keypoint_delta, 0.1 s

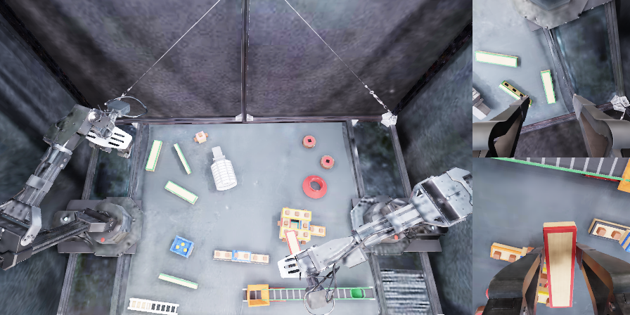R 171 927 55, 0 100 0, -98 0 -22, 31. L -385 820 377, 0 100 0, -94 0 34, 56. Camera 1056, -2 92 40, 100 2 0

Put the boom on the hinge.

R480499503469500488527499510 L500500500496500501504500498
